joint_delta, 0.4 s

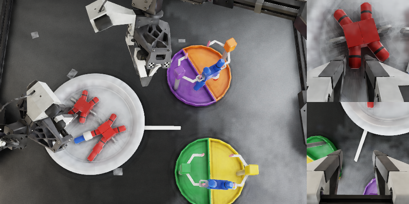R joints -25 30 -19 35 86 -44, 86 24 164, -57 15 -81, 81 30 -51, 36. L joints -19 3 71 99 35 -154, 42 208 17, 43 -49 -76, -75 -66 0, 20. Camera -160 2 802, 28 0 -96, 0 -100 0

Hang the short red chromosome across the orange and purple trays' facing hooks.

R534538500535402320501 L500500500501499499499
